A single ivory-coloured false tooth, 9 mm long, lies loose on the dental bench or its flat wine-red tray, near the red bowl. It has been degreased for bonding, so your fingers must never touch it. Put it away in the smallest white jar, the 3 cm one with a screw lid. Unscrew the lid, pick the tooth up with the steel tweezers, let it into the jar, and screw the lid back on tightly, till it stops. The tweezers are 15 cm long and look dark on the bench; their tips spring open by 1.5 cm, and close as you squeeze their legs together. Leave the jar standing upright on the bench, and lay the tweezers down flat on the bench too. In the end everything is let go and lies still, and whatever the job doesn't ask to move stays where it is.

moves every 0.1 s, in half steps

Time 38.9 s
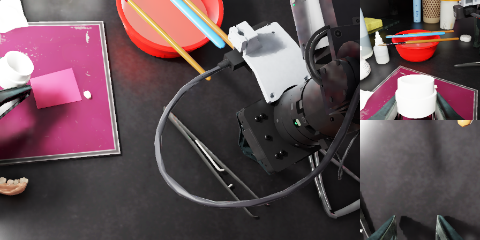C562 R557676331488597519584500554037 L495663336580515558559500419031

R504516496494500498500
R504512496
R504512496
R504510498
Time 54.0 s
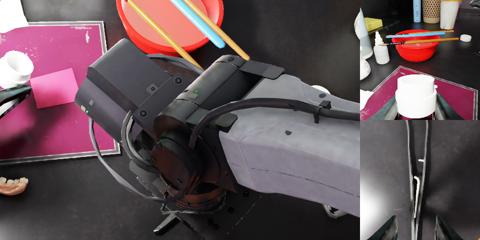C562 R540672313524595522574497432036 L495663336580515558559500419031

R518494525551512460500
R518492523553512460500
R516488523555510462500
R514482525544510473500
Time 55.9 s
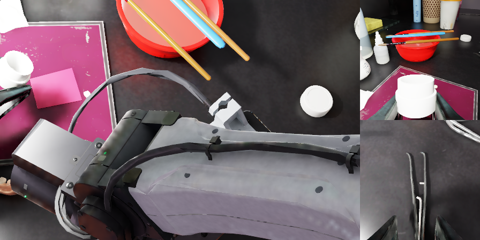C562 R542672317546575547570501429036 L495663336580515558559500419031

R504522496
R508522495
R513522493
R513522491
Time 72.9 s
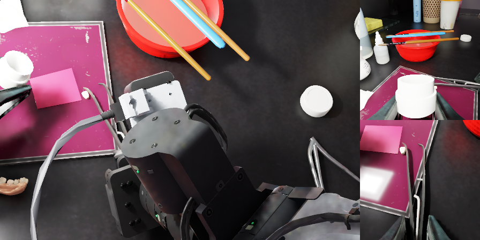C562 R523676324471574561591500542022 L495663336580515558559500419031

hold
hold
hold
R502500500500500500488
R502500500500500500488
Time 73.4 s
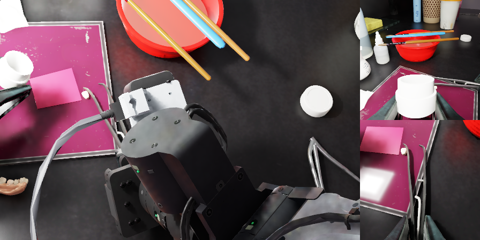C562 R523676324471573561591500542014 L495663336580515558559500419031

R502500500500500500495
hold
hold
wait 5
R502488498
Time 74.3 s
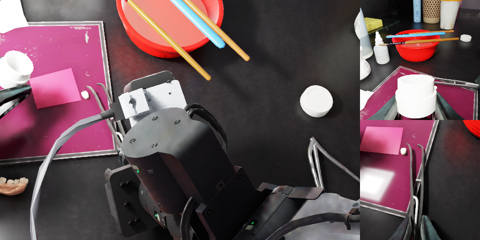C562 R523676324471573561591500543011 L495663336580515558559500419031

R502476498
R500470500
R494464506
R489468509498500500500
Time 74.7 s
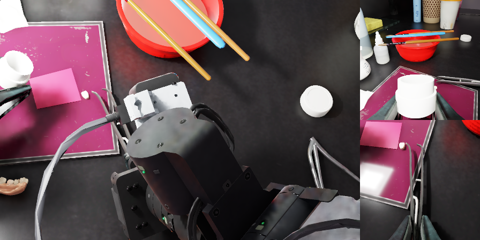C562 R525674323472576559590499543011 L495663336580515558559500419031

R489472511492498497500
R487474513
R489476515
R493482512
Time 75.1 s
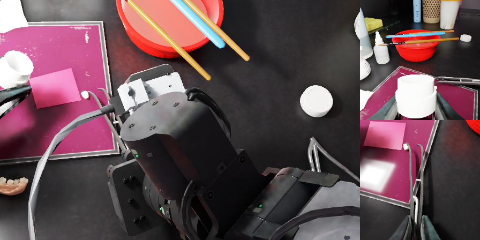C562 R524673323473579555590500544011 L495663336580515558559500419031

R495484512
R495482512
R495482512
R495484512
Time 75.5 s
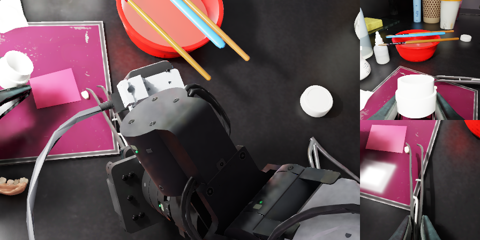C562 R523672323472578556590501544011 L495663336580515558559500419031

R499490508
R502494504
hold
hold
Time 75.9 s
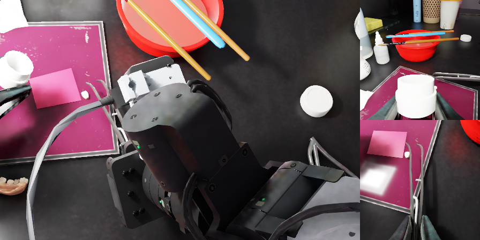C562 R523671324472578556590501544011 L495663336580515558559500419031

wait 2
R521500487504502502500
R540498475506502502500
R555506464506502500500
R548520469
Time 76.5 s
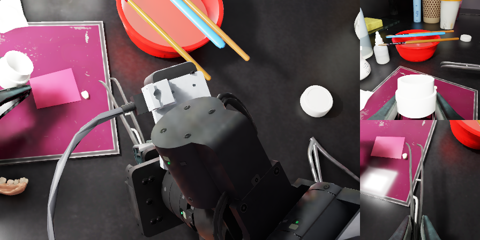C562 R526667322468573560590503544011 L495663336580515558559500419031

R544534471498500494500
R540540473496500494500
R538540473496500494500
R528534478496500496500
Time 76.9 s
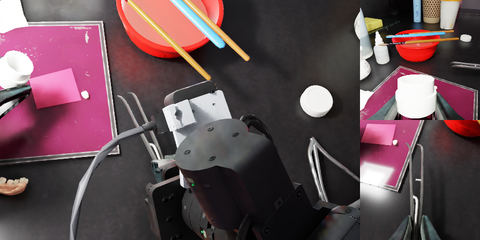C562 R531669319469573561590502544011 L495663336580515558559500419031

R521534483
R515538485496500496500
R515542485494500494500
R515544483493500491500
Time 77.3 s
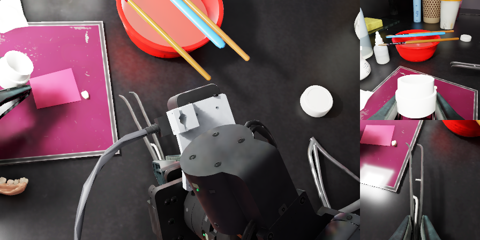C562 R531670319468572562590502543011 L495663336580515558559500419031

R517546481493500491500
R515546483494500494500
R517544481493500491500
R519540481493500491500
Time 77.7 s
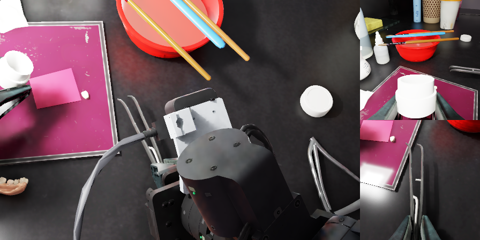C562 R531672320468572562590502543011 L495663336580515558559500419031

R517534481493500491500
R517534481493500491500
R517534481493500491500
R517534481493500491500
R513526487494500494500
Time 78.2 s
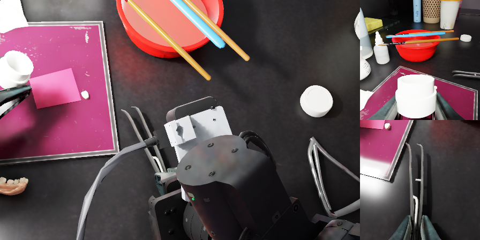C562 R533675318470574560590501543011 L495663336580515558559500419031

R507512492
R502504498
hold
hold
hold
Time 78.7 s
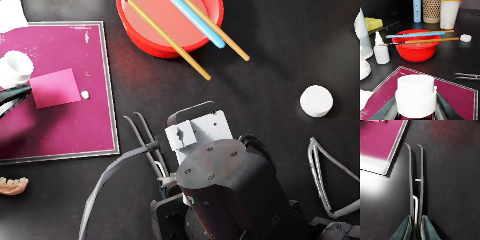C562 R533676318471575560590500543011 L495663336580515558559500419031

R502502500500500500511
R500500500500500500511
R500502498500500500505
hold
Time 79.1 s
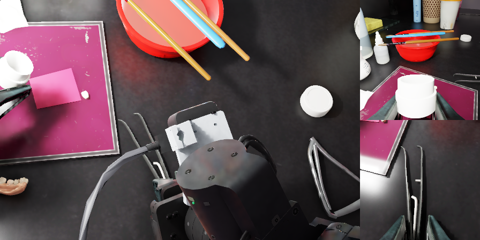C562 R533676318471575560590500543022 L495663336580515558559500419031

hold
hold
R500498500500500500489
R500500500500500500489
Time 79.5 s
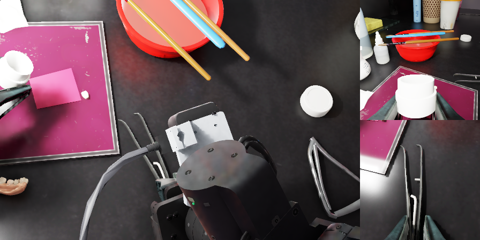C562 R534676318471575560590500543014 L495663336580515558559500419031

R500500500500500500495
hold
hold
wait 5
R500482500
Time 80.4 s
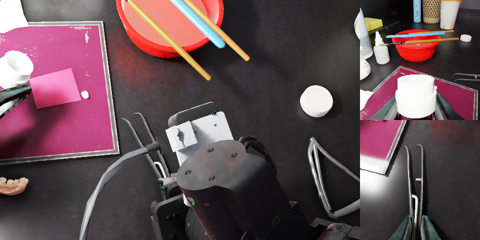C562 R534676317472575560590500543011 L495663336580515558559500419031

R500464500
R492454505
R477442518506498506500
R451444535505500508500
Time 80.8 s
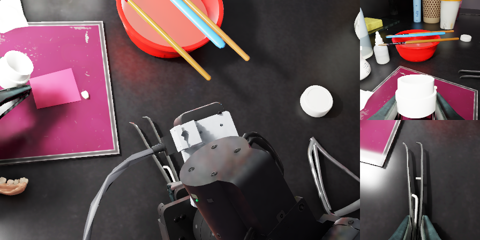C562 R535674316474578558590498543011 L495663336580515558559500419031

R437450542502500506500
R433466543498500504500
R441478536496500504500
R450482530
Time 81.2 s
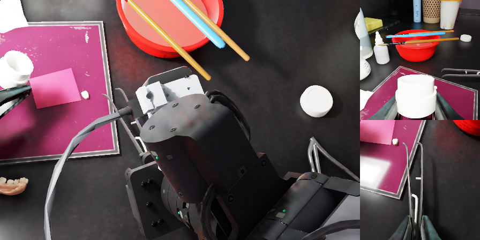C562 R527671322475579556590498543011 L495663336580515558559500419031

R454484525
R458486521500500506500
R461484519502500506500
R465482517503500508500
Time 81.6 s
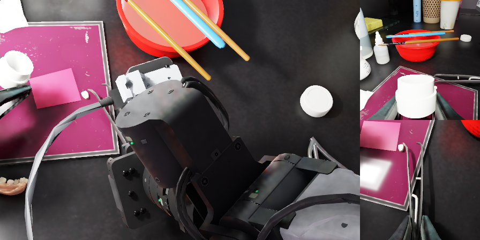C562 R524673324476580554590498543011 L495663336580515558559500419031

R467484518503500508500
R469486518503500508500
R469486516503500508500
R473486514503500508500
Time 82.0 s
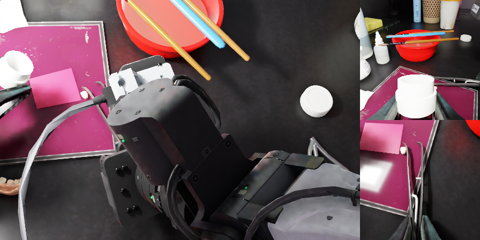C562 R523674325476580554590498543011 L495663336580515558559500419031

R475488512503500508500
R477486512504500506500
R479486511504500506500
R479484511504500506500
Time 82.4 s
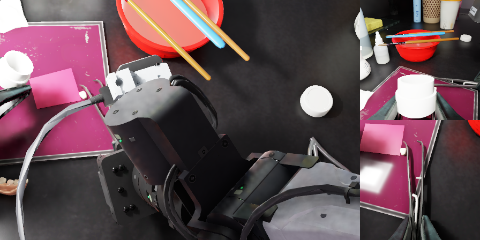C562 R522674325475580555590499543011 L495663336580515558559500419031

R479482511504500506500
R481484509502500506500
R481484509504500506500
R483486509
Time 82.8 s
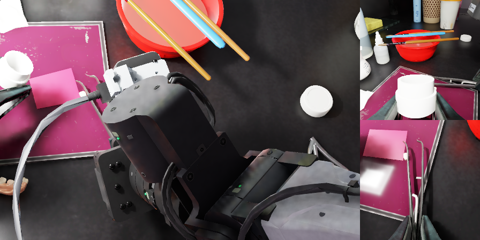C562 R521673326474579555590500543011 L495663336580515558559500419031

R488490505
R494494504
R496496502
hold
